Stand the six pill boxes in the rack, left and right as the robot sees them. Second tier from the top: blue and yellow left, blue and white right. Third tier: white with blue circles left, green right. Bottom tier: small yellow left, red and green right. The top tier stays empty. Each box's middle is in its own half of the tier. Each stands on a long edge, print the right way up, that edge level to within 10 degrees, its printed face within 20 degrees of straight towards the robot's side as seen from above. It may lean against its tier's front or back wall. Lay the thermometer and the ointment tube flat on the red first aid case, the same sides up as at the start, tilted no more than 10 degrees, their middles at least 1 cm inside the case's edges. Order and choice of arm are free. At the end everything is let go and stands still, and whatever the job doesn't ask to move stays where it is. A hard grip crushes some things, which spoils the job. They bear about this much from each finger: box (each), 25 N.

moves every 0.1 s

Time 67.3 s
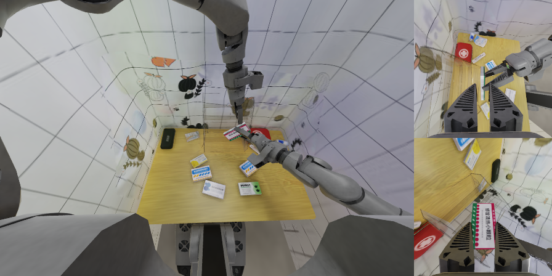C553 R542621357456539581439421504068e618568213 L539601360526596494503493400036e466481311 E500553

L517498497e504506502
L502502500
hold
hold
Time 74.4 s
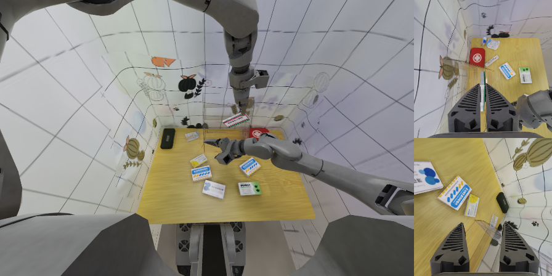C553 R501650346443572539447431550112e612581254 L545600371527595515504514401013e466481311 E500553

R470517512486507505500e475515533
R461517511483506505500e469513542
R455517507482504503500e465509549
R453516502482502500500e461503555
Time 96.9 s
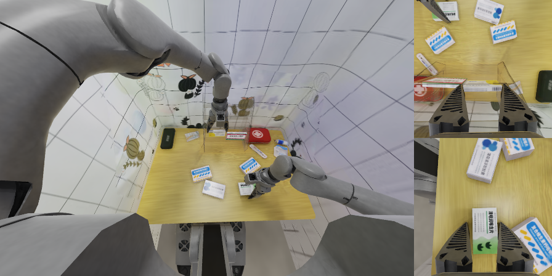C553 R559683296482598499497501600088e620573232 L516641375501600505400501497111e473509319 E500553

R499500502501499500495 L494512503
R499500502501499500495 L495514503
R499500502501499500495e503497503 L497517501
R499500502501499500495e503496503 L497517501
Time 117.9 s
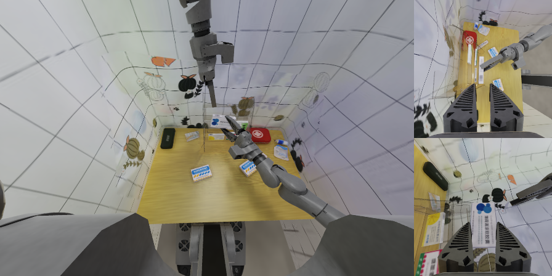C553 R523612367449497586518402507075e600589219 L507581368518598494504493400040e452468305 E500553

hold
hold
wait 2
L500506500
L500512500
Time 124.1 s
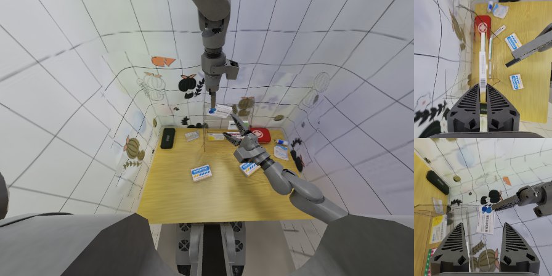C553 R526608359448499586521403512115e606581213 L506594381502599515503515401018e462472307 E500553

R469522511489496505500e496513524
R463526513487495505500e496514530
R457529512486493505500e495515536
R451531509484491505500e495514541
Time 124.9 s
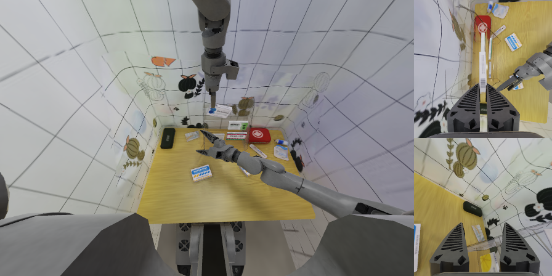C553 R486640356427532560521427564115e603590242 L506594381502599515503515401018e462472307 E500553

R460532479481484496500e499495555
R471531475481484494500e500490554
R484529474482485491500e500485553
R497527475483486490500e501481551
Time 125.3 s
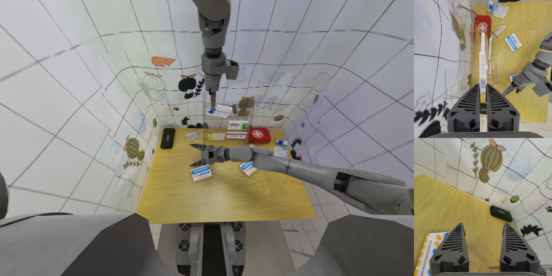C553 R473659338420555524495455589115e604585264 L506594381502599515503515401018e462472307 E500553

R509523477484487489500e502478547
R519519481485489489500e503475543
R526514484486491489500e503474539
R532509490488493489500e503473534
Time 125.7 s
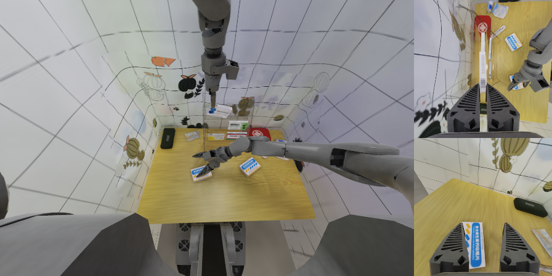C553 R481669325428569496476481595115e605576280 L506594381502599515503515401018e462472307 E500553

R533505494489495490500e503474529
R531502498491496491500e503477523
R527499501493497492500e502481518
R520498501495498494500e502485513
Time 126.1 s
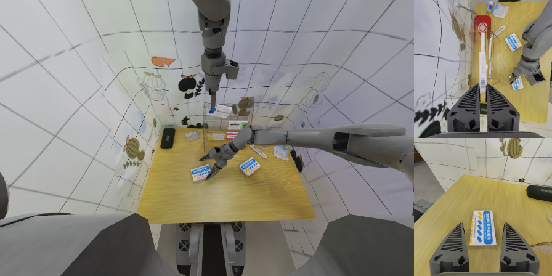C553 R493671322437576482470498595115e606568288 L506594381502599515503515401018e462472307 E500553

R512498501498499497500e501490507
R504498502e501495503
hold
hold
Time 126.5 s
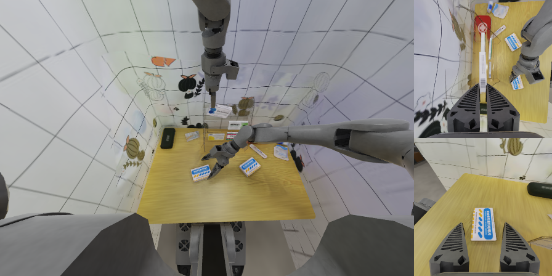C553 R495671322439577481470499595115e607566290 L506594381502599515503515401018e462472307 E500553

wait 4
R499505499500500500495 L501506500
R499511499500500500495 L501512500500500501500
R499515498500499500495 L501515501501499502500
R499512497500499500495 L501512501
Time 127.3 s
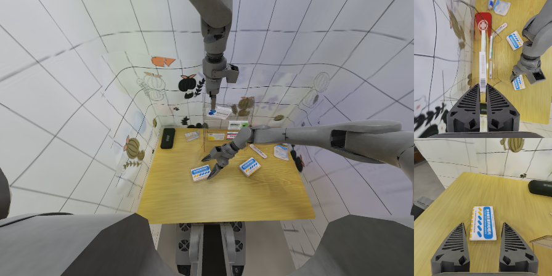C553 R495674323438577481470500595108e605568290 L507598381500599516503516401018e464475308 E500553

R500511497500499500495 L501513499
R500512498500499500495 L501514500
R500513498500499500495 L501516499
R500512497 L501517499
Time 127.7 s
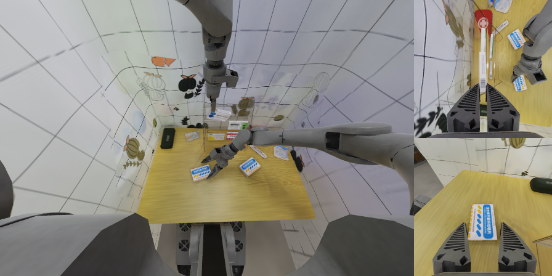C553 R495678323438576481470500595100e603570290 L507603381500599516504516401018e464477310 E500553

R500510496 L501514499
R500508497 L501514500
R501506498 L502515500
R501506498 L502516500
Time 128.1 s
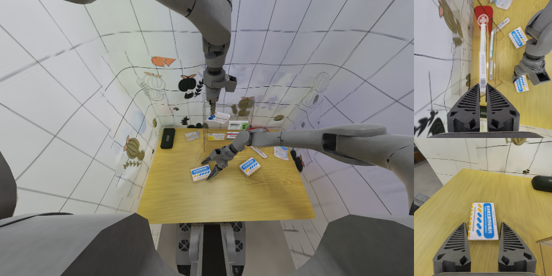C553 R495680323438576480470500595100e602571290 L506608382500599516504516401018e465480311 E500553

R500505498 L502516500
R500505497 L502514500
R501503498500500500495 L502514500
R501503498500500500495 L502515500
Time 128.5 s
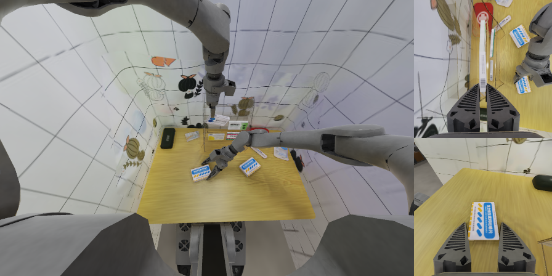C553 R495681323438576480469500595097e602572290 L506613382500599516504516401018e465483313 E500553

R501502498501500499495 L502516500
R500502499501500499495 L502517500
R502502499500499499495 L502514500
R503502501500500499495 L502511500
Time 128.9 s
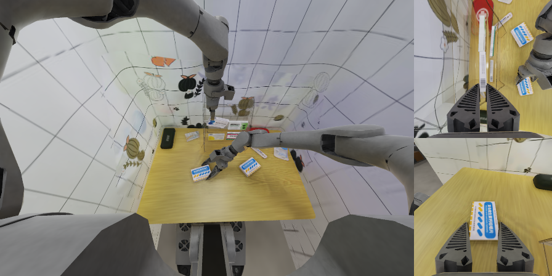C553 R495682322439576480470500595088e602572290 L506619382500599516504516401018e466487314 E500553

R500500500501500500495 L502509500
R499500500501500500495 L502506500500501500514
R501501500500500500495 L502503499500501500514
R501501500500500500495 L501501499500500500508
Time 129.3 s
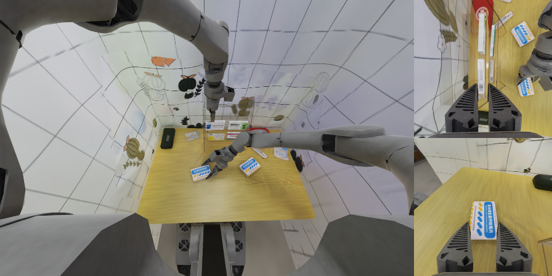C553 R495682322439577481470499595081e602572289 L507620383500599516504516401030e466488315 E500553

R500500499500500500495
R499499499500500500495
R500500499500500500495
R503486505504501500508 L501492499
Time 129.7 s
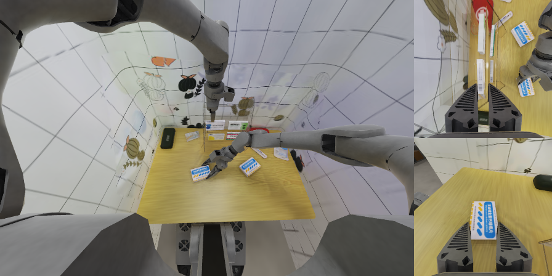C553 R495681322438577481470499595080e603571289 L507620383500599516504516401030e466487315 E500553

R505471510509502500500 L501484498
R507471513514504501500 L500482497
R508479513518506501500 L499485497
R509482511518506500500 L500487497499500500512
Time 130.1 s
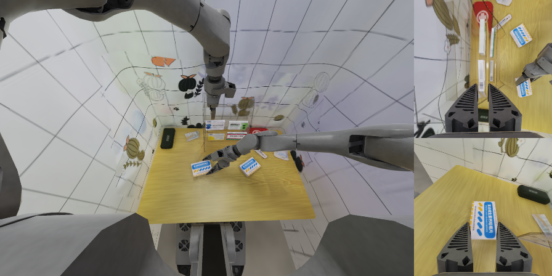C553 R496672327437578499474481595080e612565284 L507615382500599516503516401030e466484313 E500553

R508480510518506500500 L500486496499500500512
R509480511518506501500 L500484498500500500506
R510480510517506501500 L501483497
R511479512517506500500 L501483496498501500500
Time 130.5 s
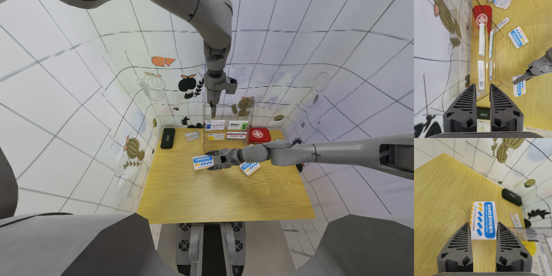C553 R499663332437574525482455588080e620561275 L507610381500599516503516401041e466481312 E500553

R510477513518506500500 L502482495497503500500
R511475515518506501500 L503480497496506500500
R511475515517506501500 L504479496495507501500
R512475516517506500500 L506478495494509501500
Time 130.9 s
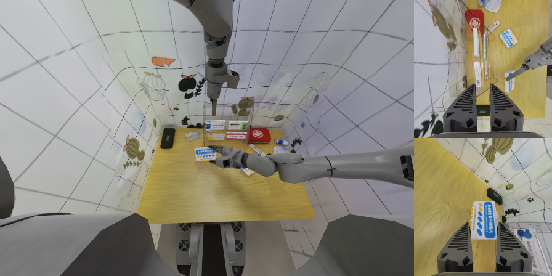C553 R503650341440561552490430571080e624560266 L508602378500600507495507400041e468479310 E500553

R512473517517505500500 L507478493493510501500
R513473518517505501500 L509478490491512501500
R513474518516506501500 L510478486489514501500
R508487508508503500500 L507488491493509500500
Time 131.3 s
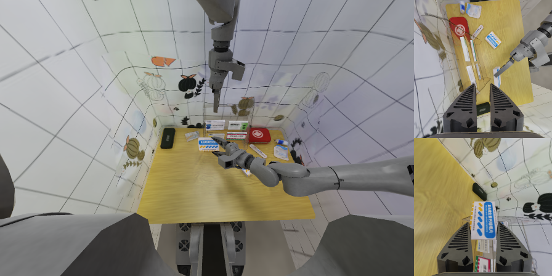C553 R508639348444547568495416553080e625560262 L511594374499600494479494402041e472480309 E500553

R502498500 L503498498498503500500
hold
hold
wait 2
R505487509507503501500
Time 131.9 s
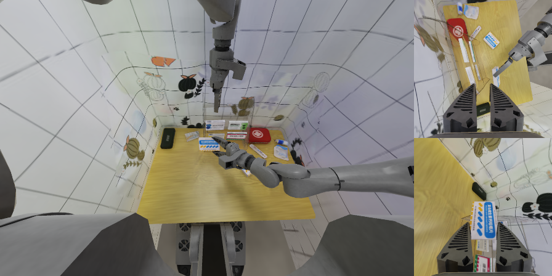C553 R508639348444546569495415553080e625560261 L512593373498600493478493403041e473481309 E500553

R510474519515505502500
R513471522517505501500
R514472523516505500500
R515468525516506500500
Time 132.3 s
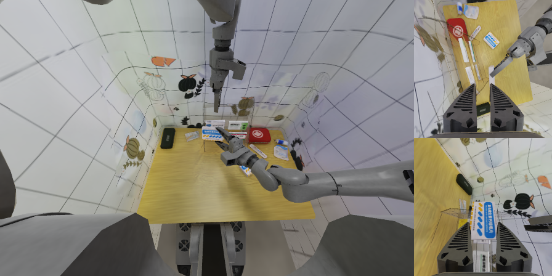C553 R513625358449526582500405530080e625562260 L512593373498600493478493403041e473481309 E500553

R515466526516506501500
R515465527517505501500
R515465528517505500500
R509480516510503500500
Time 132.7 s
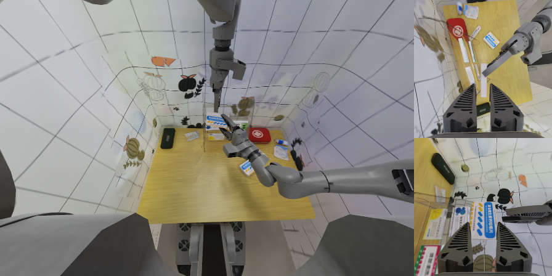C553 R519611369455506589502400508080e623565261 L512593373498600493478493403041e473481309 E500553

R503495505
R500499501
hold
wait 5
L500506500
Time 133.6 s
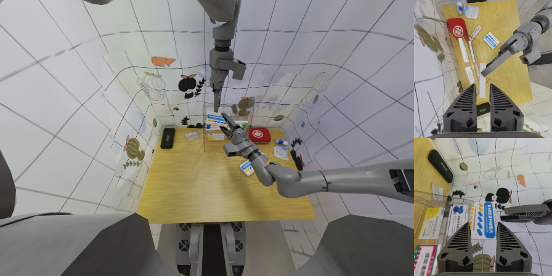C553 R519611369455504589502400506079e623565261 L512594373498600493478493403041e473482309 E500553

L500512499
L500514499
L500515498
L500515499
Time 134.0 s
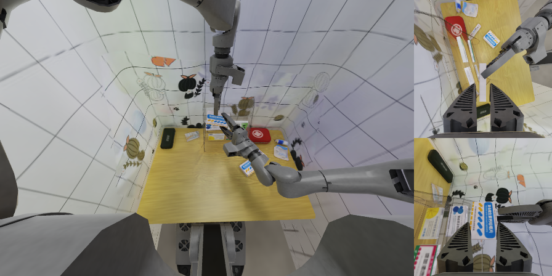C553 R519610369455504589502400506079e623565261 L512599373498600493477493403041e473483310 E500553

L499515499501499500500
L499509499501499500495
L500503498500499500495
L501500499500499500495
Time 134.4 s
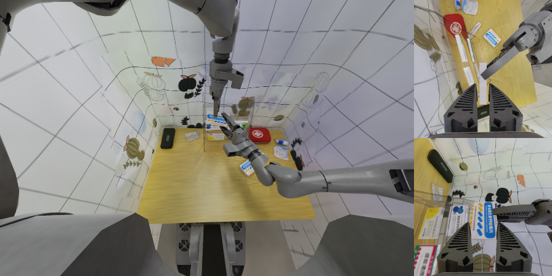C553 R519610369455504589502400506079e623565261 L511602373498600494477494403035e473484311 E500553

L501500499500498500495
L500500499500498500495
L501500499500499499495
L501500500500500499495
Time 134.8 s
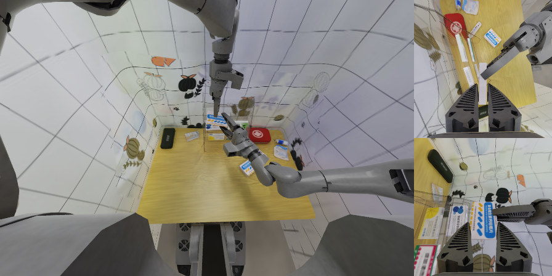C553 R519610369455504589502400506079e623565261 L511602373498600494478494403026e473484311 E500553

L501499500500500500495
L501499500500500500495
L500500499500500500495
L500500499500500500495
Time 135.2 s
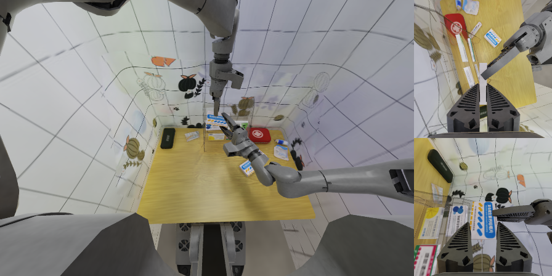C553 R520610369455504589502400506079e623565261 L511602373498600494478494403019e473484311 E500553

L500500499500500500495
L500500499500500500495
L500500499500500500495
L500500499499500500495
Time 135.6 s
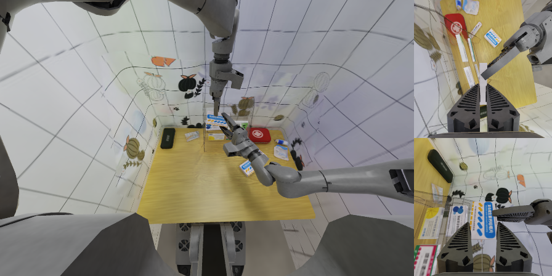C553 R519610369455504589502400506079e623565261 L511602373498600494478494403017e473484311 E500553

R500500500500500500540 L500499499499500500508
R501500500499500500540
R501501500499500500522
R501500500
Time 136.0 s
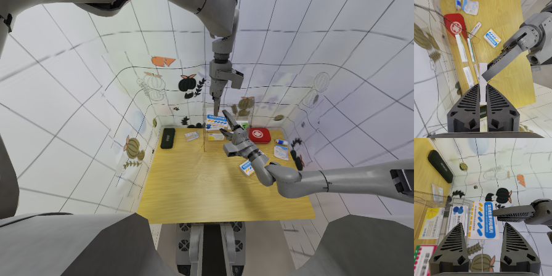C553 R519610369455505589502400506118e623565261 L511602373498600493478493403018e473484311 E500553

hold
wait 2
R504494492 L499493511505496500500
R508487484 L499487521510491499500
R510483480 L498482526512489499500
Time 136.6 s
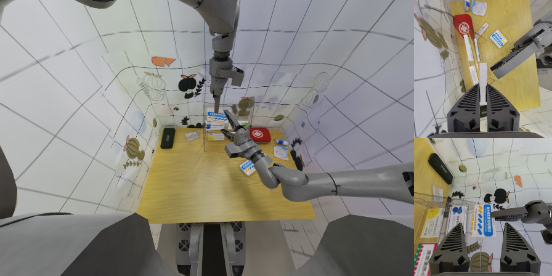C553 R521608366455505589503400507119e625562259 L512600377499600500483500401018e472482310 E500553

R512483481 L496480526512489499500
R512485482 L498481524511490499500
R511486483 L497482523510491499500
R510488484 L497485520509491499500
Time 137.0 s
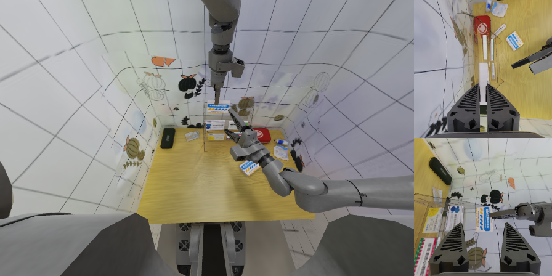C553 R525600358455505589503400506119e629555252 L512593387500599517498517401018e471477307 E500553

R509490485 L496486518509492499500
R506495490 L497491510505495500500
R503499496 L497496503
R500501498 L499498500
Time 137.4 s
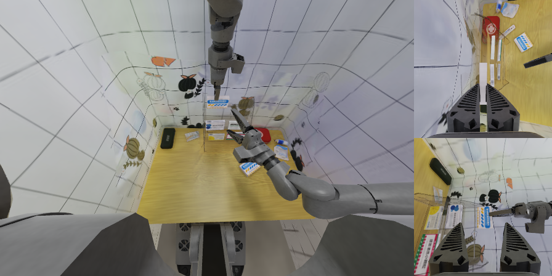C553 R527598356455505589502400507119e630552248 L511590391499597523503523403018e470476307 E500553

R499501498 L499499499
R499501498 L499499499
R499501498
R499500498
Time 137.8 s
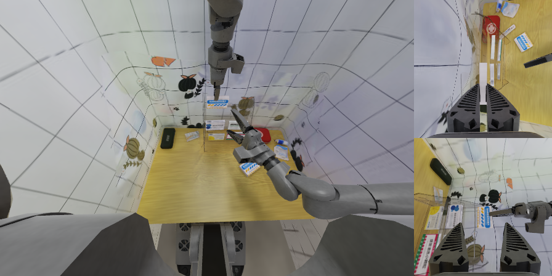C553 R527598356455505589502400507119e630552248 L511590391499597523504523403018e470476307 E500553

hold
hold
hold
R499504500e499502502
R496515502496499499500e499502505
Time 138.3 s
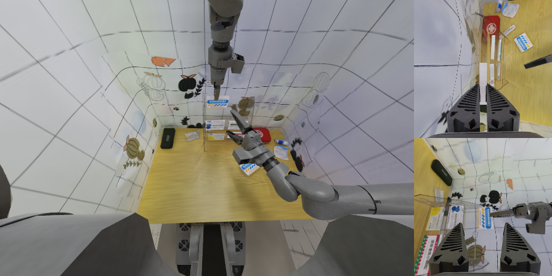C553 R526600355455506589502400508119e630553249 L511590391499597522504523403018e470476307 E500553

R493530505491498497500e498502510
R488543505487496496500e498502516
R485552504484495494500e497501522
R485559503482493493500e496499528
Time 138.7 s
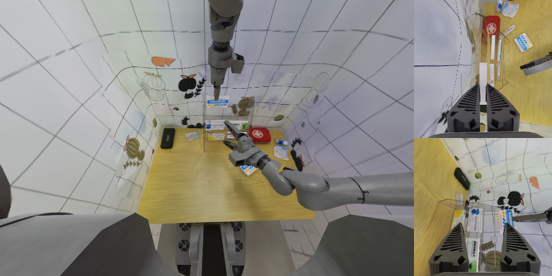C553 R522622355451529582493405530119e629553255 L511590391499597522504523403018e470476307 E500553

R487562500480492491500e495496532
R493562497479492489500e495492535
R500559492478491487500e494488537
R511555490478491485500e494482538
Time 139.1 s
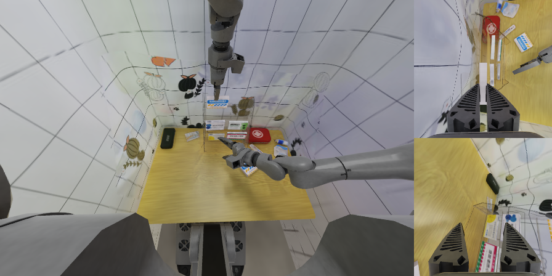C553 R520649349450560563476421556119e627551267 L511590391499597522504523403018e470476307 E500553

R524546490479492484500e494476538
R537536491480493483500e494471537
R549523494481495482500e493466534
R558510497482496481500e493463530
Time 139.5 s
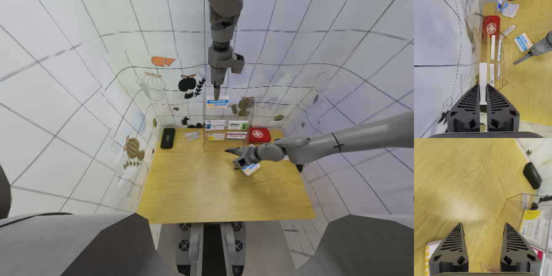C553 R536670339465588532453453575119e625540281 L511590391499597522504523403018e470476307 E500553

R562497501484498482500e494461525
R563487503486500483500e494461520
R559479505489501485500e494463515
R552475506491501487500e495466510
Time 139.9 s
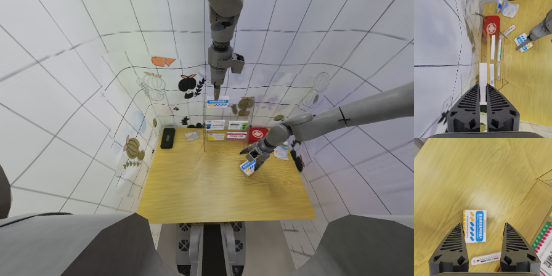C553 R563669334488599509445486582119e623526289 L511590391499597522504523403018e470476307 E500553

R543475507493502490500e496471507
R531479506495502493500e497478504
R517485505498501496500e498486502
R505492504e499493500
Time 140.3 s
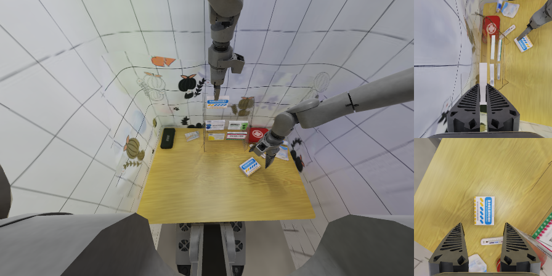C553 R577662335500600501445500584119e622517291 L511590391499597522504523403018e470476307 E500553

R500496502
R498498500
R498498500
R498498500
R499499500
hold
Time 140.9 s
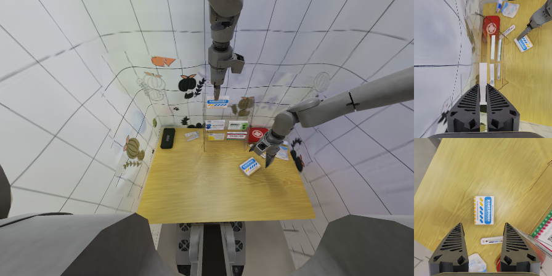C553 R577661335500600501445500584119e622517291 L511590391499597522504522403018e470476307 E500553

hold
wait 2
R499505500500501500495 L499503500
R499511500500501500495 L499506500
R499515500500500500495 L500508501
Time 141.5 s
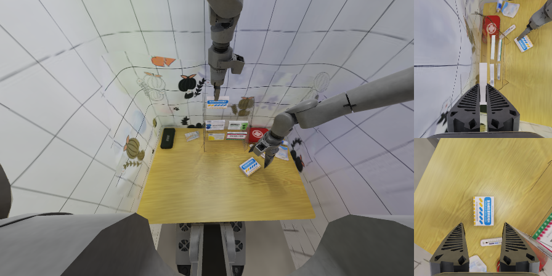C553 R577663335500600500446499584113e621518292 L511591391499597522504522403018e470476307 E500553

R499516500500500500495 L500509501
R498516500500500500495e499516501 L499509501
R498516499499500500495e499517500 L499510501
R502518497499500500495 L499510501
